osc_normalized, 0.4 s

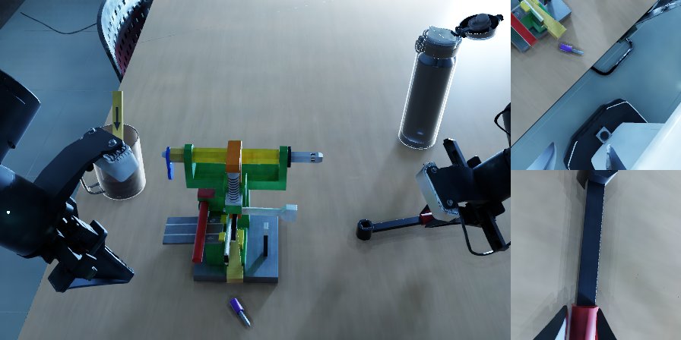R 508 -278 28, 14 58 -81, 90 27 35, 17. L 262 109 196, 20 -56 -80, -72 -64 27, 32. Camera -58 -41 600, 75 3 -65, 5 -100 0

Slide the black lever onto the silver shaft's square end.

[-0.110, 0.182, 0.165, 0.016, -0.183, 0.161, 1.00, -0.001, -0.008, -0.002, -0.015, 0.041, 0.061, 0.51]
